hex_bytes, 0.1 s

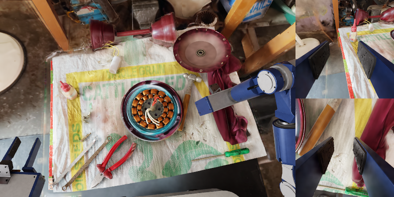R 240 668 211, -7 99 13, 93 2 35, 32. L -303 600 72, 4 41 91, 100 0 -5, 48. Camera 734, 5 94 33, 100 -5 0

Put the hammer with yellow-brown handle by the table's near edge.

8D779A8187B37FD9BA9F88008008008008008006F8
